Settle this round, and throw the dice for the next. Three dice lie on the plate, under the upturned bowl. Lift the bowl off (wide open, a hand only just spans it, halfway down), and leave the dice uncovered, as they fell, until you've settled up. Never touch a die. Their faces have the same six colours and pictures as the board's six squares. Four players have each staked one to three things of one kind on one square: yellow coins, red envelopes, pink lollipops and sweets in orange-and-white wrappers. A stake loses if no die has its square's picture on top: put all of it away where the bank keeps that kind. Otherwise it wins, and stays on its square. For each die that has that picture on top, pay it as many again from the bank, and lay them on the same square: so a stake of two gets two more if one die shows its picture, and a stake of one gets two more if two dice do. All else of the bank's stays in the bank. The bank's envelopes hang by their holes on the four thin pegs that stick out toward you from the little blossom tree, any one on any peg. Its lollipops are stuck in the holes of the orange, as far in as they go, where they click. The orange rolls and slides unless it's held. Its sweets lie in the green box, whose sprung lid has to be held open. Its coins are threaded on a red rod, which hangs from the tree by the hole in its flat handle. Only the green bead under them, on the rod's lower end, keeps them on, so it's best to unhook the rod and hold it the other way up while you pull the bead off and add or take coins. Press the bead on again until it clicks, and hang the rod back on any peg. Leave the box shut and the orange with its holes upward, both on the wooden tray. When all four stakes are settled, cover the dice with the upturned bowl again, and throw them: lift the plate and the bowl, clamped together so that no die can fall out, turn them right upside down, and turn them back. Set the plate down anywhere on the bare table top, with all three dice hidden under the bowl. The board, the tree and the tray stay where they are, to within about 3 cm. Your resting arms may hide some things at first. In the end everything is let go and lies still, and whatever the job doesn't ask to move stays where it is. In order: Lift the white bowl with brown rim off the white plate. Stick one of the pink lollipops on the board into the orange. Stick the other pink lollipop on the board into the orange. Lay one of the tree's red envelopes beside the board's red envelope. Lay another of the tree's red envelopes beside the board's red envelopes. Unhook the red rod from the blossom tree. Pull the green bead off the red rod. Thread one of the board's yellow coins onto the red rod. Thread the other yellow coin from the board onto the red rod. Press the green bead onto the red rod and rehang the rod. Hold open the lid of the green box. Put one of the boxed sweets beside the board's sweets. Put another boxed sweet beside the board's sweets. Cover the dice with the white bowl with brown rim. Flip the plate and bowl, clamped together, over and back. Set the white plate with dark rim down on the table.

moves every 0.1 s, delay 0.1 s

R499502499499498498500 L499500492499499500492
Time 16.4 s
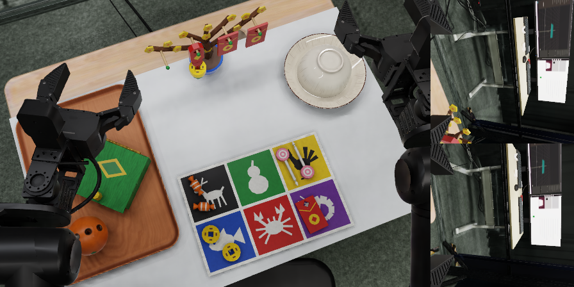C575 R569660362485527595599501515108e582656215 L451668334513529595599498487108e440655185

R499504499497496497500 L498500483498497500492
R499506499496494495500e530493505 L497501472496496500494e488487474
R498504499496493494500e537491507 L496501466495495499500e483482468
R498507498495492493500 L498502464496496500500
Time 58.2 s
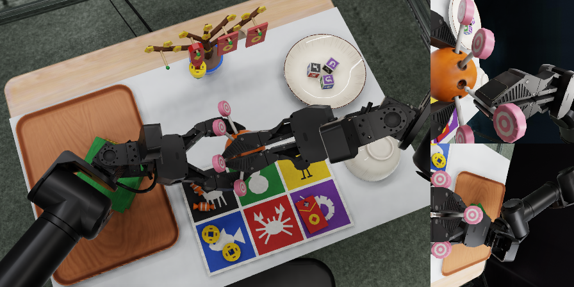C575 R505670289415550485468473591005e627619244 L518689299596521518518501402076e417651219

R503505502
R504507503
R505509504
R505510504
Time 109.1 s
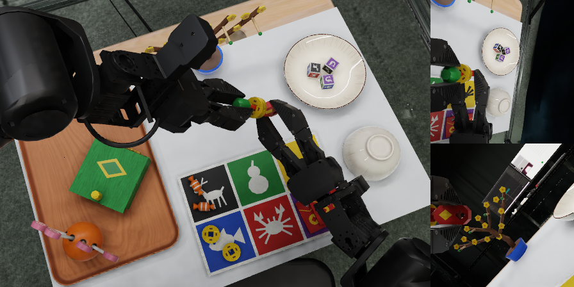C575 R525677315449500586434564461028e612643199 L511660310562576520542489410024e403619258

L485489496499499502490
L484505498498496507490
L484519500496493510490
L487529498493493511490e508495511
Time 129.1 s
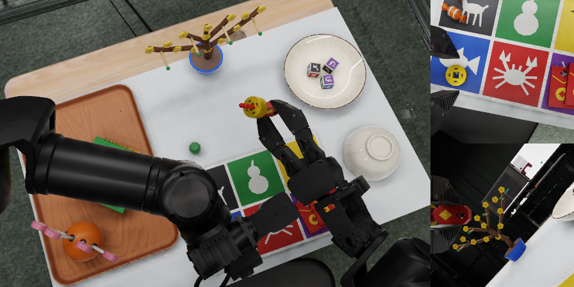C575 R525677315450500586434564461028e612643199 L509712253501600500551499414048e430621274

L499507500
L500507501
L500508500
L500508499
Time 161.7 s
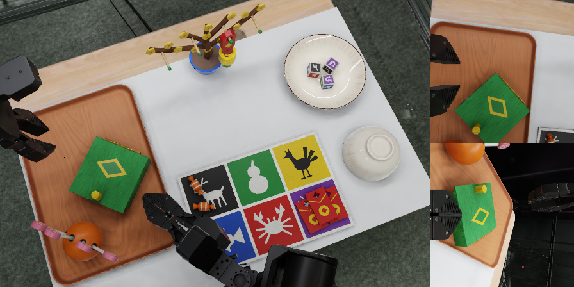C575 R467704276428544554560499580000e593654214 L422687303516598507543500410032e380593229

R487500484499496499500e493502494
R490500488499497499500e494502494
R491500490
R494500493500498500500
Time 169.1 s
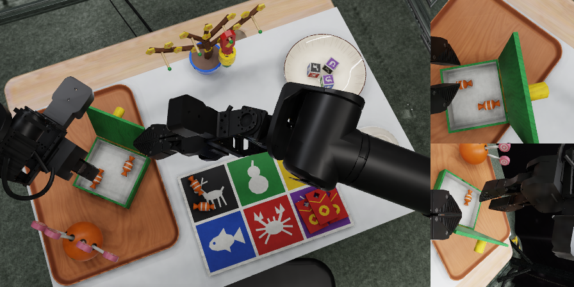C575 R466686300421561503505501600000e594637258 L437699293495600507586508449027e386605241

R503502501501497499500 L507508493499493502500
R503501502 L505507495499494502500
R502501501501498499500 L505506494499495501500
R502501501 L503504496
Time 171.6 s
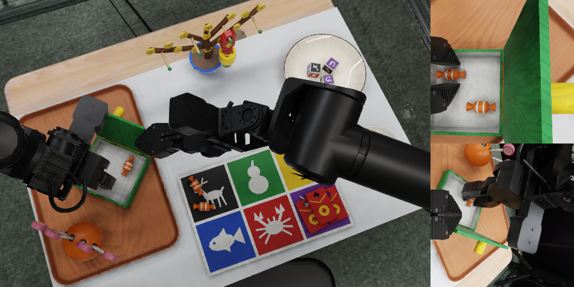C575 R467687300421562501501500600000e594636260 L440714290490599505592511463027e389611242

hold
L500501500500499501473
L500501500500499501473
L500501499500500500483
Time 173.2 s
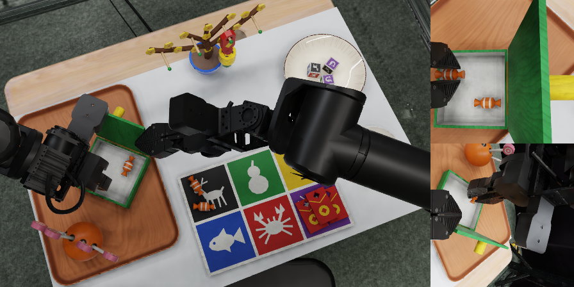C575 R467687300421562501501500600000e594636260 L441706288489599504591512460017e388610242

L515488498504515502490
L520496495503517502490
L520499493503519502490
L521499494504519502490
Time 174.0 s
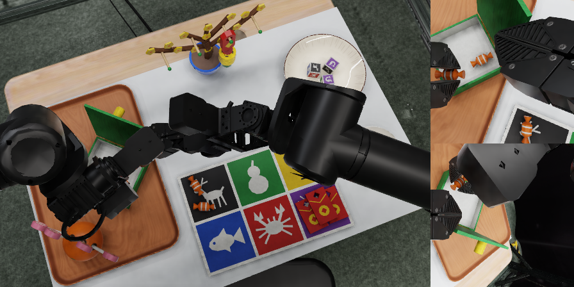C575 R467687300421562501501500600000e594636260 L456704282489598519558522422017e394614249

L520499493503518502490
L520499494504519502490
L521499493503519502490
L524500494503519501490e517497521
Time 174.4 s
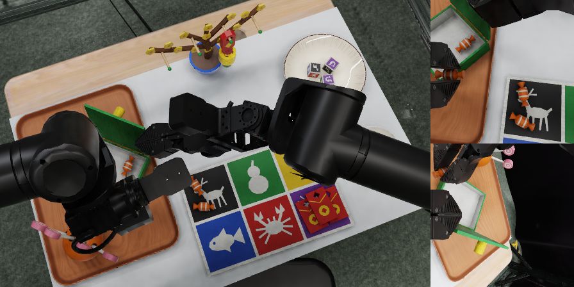C575 R467687300421562501501500600000e594636260 L465704278491596525534526410017e400617255

L526500498504518501490e519494524
L530499503503518501490
L534501506502517501490
L525500507503511501490
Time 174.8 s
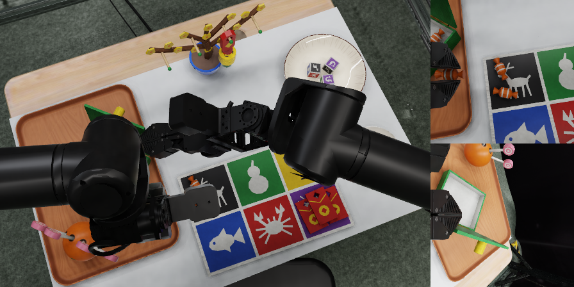C575 R467687300421562501501500600000e594636260 L477705278498595530509530405017e408617264

L525501508502510500490e522490521
L531502510502513500490e527485525
L528500511503512500490
L527502509502512500490
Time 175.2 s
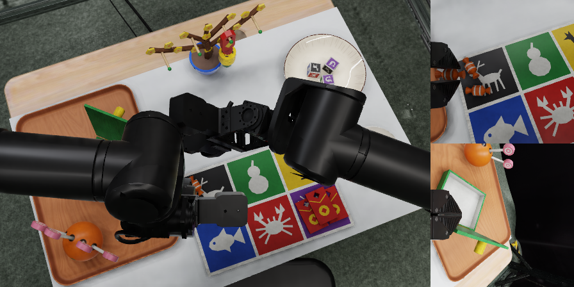C575 R467687300421562501501500600000e594636260 L489706281503595532494532405017e419614272

L529503510502512500490
L526501509503510500490e527479520
L517506509502507500490e522478517
L509510513502505501490
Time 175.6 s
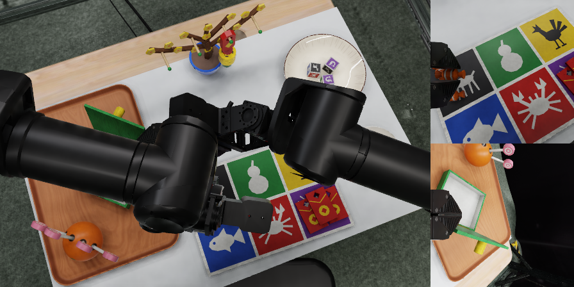C575 R467687300421562501501500600000e594636260 L500708283509594532480533408017e428611278

L507510510502504501490
L506506506
L503505506e509490506
L502506507e508489506
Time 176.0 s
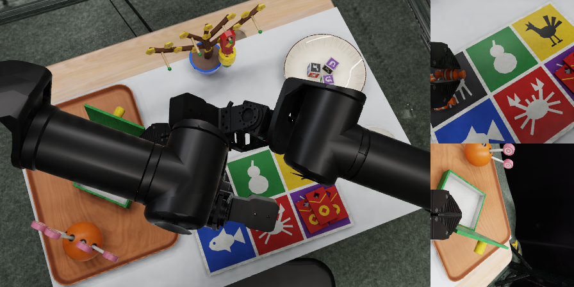C575 R467687300421562501501500600000e594636260 L502711285509594533477534409017e431608280

L499506509
Re500500500 L499503506e500503499
L501502504
Re500500500 L501501503e498506498
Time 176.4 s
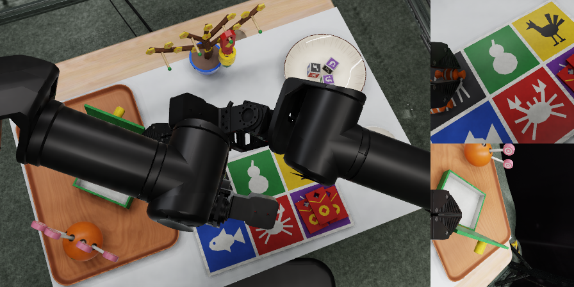C575 R467687300421562501501500600000e594636260 L502714286509594533476534409017e433607281

L501503504
Re500500500 L501502503e499504498
L501502504
Re500500500 L501500504e499503499
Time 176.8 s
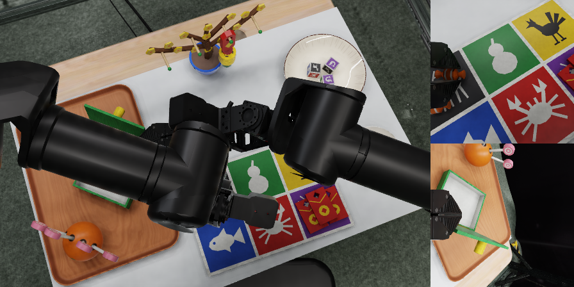C575 R467687300421562501501500600000e594636260 L502715286509594533476534409017e433609280

L501501504
L501501503
L501500503
L501499503
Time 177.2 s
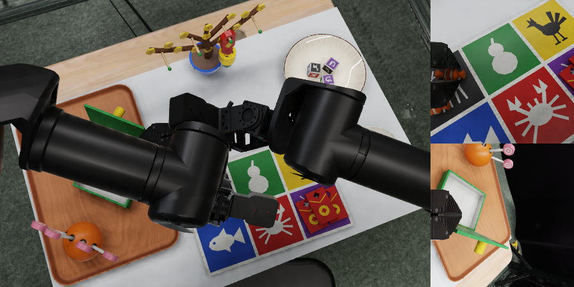C575 R467687300421562501501500600000e594636260 L502716287509594533477534409017e433610280

L501499503
L501499503
L501499503
L501499503
L501499503
L501499503
L501499503
L501499503
L501499503
L501499503
L501499503500500500514
L501499503500500500509
L501499502501500500507
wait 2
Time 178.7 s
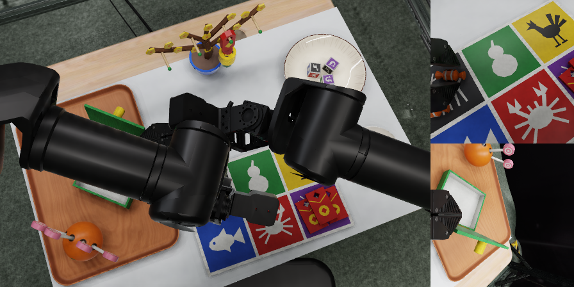C575 R467687300421562501501500600000e594636260 L502715288509594534477535409024e433610280

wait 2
L499493497
L498486495
L490479494500497499500
L481474493500493499500
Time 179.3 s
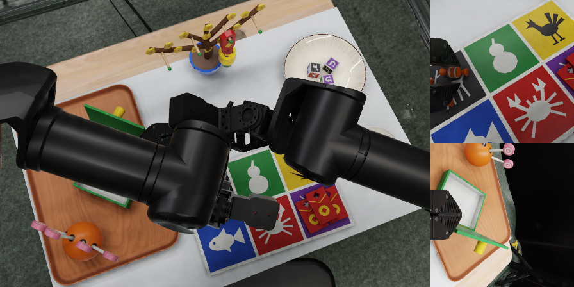C575 R467687300421562501501500600000e594636260 L501712285508594533477534409025e431609280

L473482493500490500500e477489495
L470491494499488499500e475487495
L468495499500489500500
L468496497500489500500
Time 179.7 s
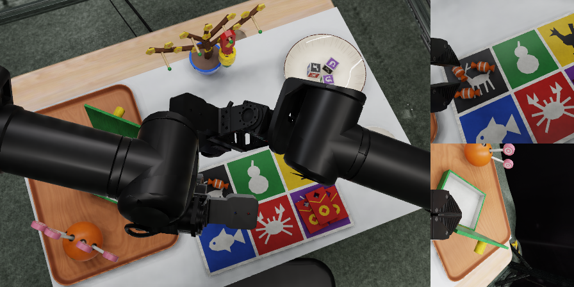C575 R467687300421562501501500600000e594636260 L489706282504595532491532406025e421606277

L467496495499488500500
L469497495499488500500e474490488
L469497497499488500500e474489486
L464496498498487500500
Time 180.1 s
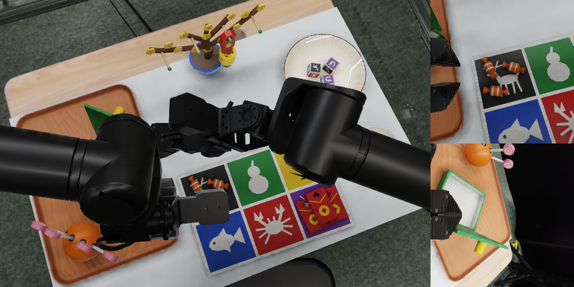C575 R467687300421562501501500600000e594636260 L475705278497595530510530405025e409604270

L472497498499489499500
L481498502497488498500
L483498506495485497500
L486497515495484495500
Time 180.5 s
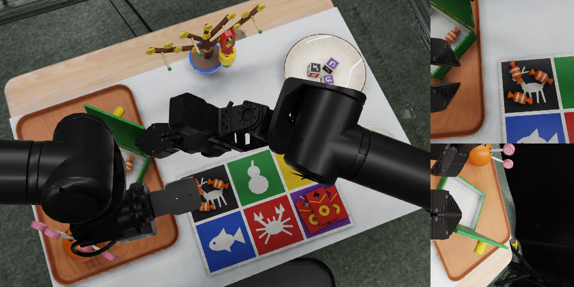C575 R467687300421562501501500600000e594636260 L465704278495597523529524407025e399601263

L490498516494484494500
L491498518495484495500
L492499518494484495500
L492499517494484494500
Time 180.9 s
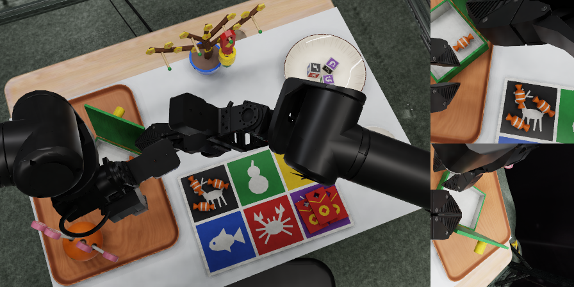C575 R467687300421562501501500600000e594636260 L462704282500599512551510414025e394599258

L491499518494484494500
L491499517494484495500
L491499518494484495500
L491499517494484495500
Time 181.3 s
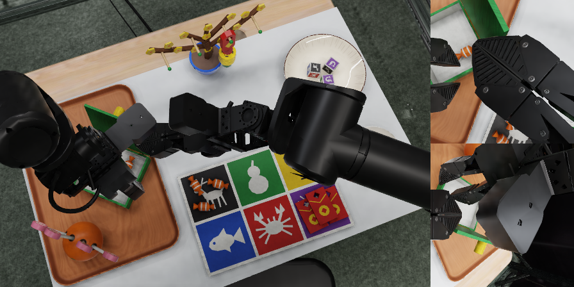C575 R467687300421562501501500600000e594636260 L459704287507600502569496428025e392598255

L490499518494484495500
L491499516494485495500
L491500515495487496500
L493500511496490497500
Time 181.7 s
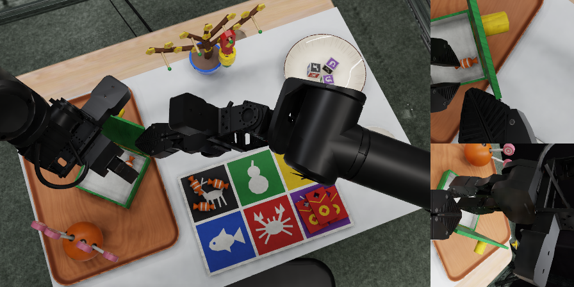C575 R467687300421562501501500600000e594636260 L456704292515599496581485443025e391597254

L495500509497492497500
L495500508497492497500
L494500508497492498500
L495500507497493498500
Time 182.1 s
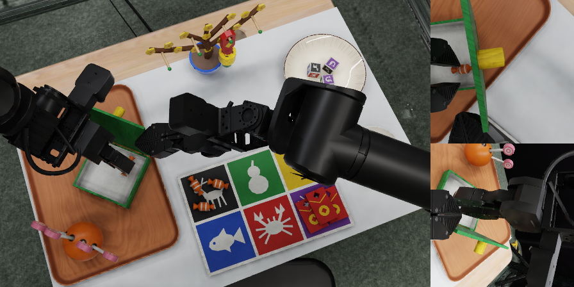C575 R467687300421562501501500600000e594636260 L454704295521597492587478455025e391598254

L496500507498494498500
L496500506498494499500
L498500504499497499500
L498500503e500505499
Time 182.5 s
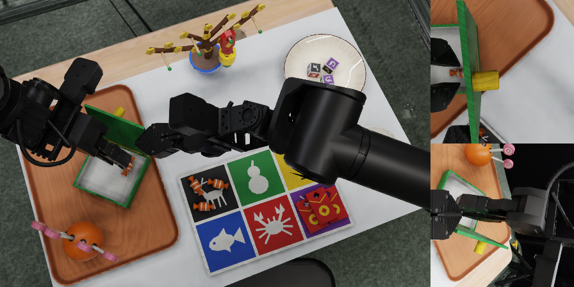C575 R467687300421562501501500600000e594636260 L453704297524597490589474462025e391598253

Le500505499
hold
L498500501
L498500501
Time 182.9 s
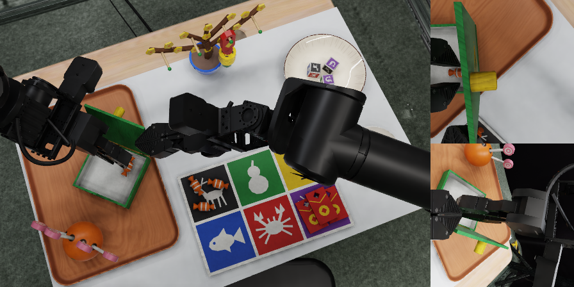C575 R467687300421562501501500600000e594636260 L454704297524596490589474462025e391599253

hold
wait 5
L500505499
L501509499
L504513498
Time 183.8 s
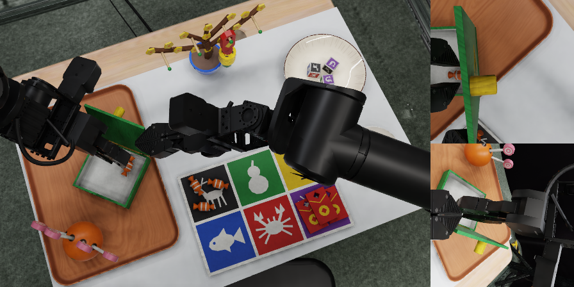C575 R467687300421562501501500600000e594636260 L453705297524597491589475462025e391600253

L505515497
L503514496
L502509497
L502507498
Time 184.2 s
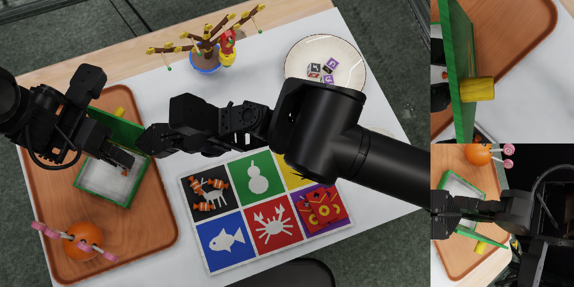C575 R467687300421562501501500600000e594636260 L454710297524597491589475462025e393602254

L503508499
L503509498
L503508498
L502505498
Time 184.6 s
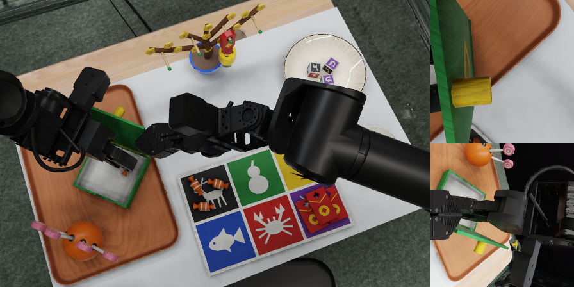C575 R467687300421562501501500600000e594636260 L455713297524597491589475462025e393603255

L502505499
L502505499
L502504498
L501502499
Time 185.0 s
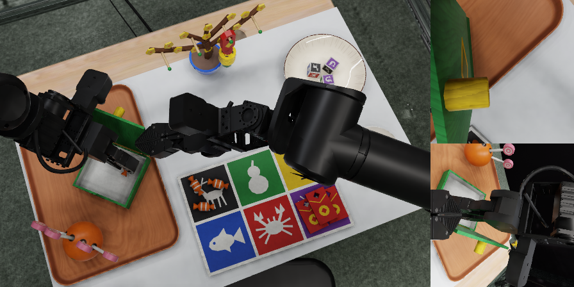C575 R467687300421562501501500600000e594636260 L455714296524597491589475462025e394603255

L501501499500500500476
L501501499500500501476
L501501499499500500484
L501501499499500500484
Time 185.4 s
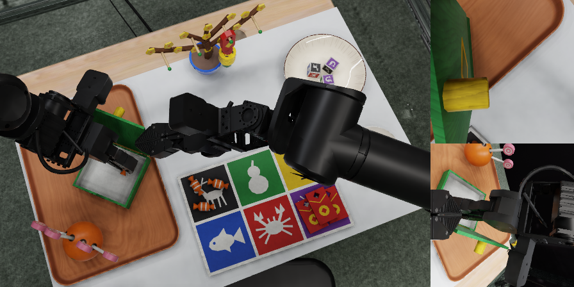C575 R467687300421562501501500600000e594636260 L455714296524597491589474462017e394604255

L500501499500500500484
hold
hold
hold
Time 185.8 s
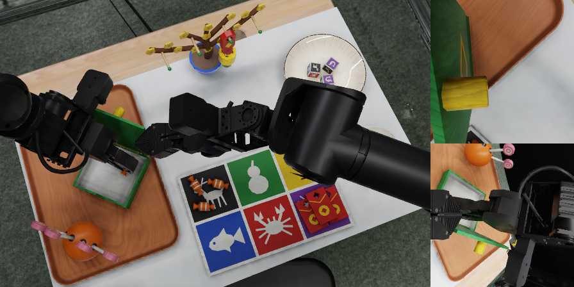C575 R467687300421562501501500600000e594636260 L455714296524597491589474462017e394603255

hold
L498493500
L496485501
L495474503501502501490
L496467504503504502490
L502475500506509503490
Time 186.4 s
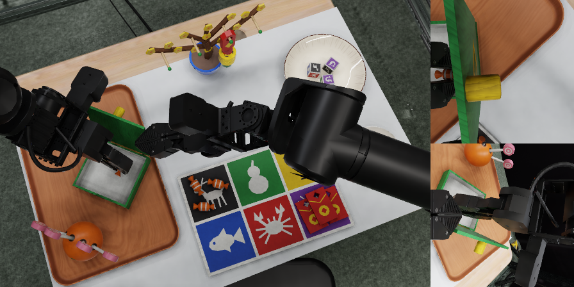C575 R467687300421562501501500600000e594636260 L453706295521597490589477460017e392601254

L505487495507513504490
L509494489507515504490
L509496489508516505490
L509497487508516505490
